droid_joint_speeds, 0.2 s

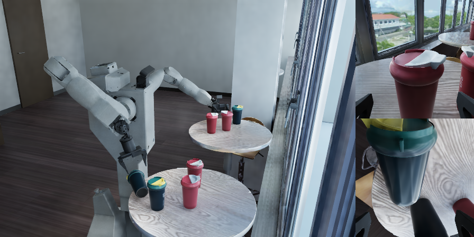R joints -35 -152 60 136 4 26 28, 230 -544 135, 31 -6 -95, 81 53 23, 89. L joints -38 106 5 -86 109 -33 67, 569 457 112, 45 -89 3, -89 -45 -1, 89. Torso joints -259. Base. Head 0 32. Camera 700 -1801 871, -20 92 -34, 98 21 0

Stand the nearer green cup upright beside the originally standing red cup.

[0.17, -0.08, -0.02, -0.07, -0.39, 0.33, 0.14, 0.00, 0.00, 0.00, 0.00, 0.00, 0.00, 0.00, 0.00, 0.00, 0.000, 0.000, 0.000, 0.00, 0.00, 0.00]
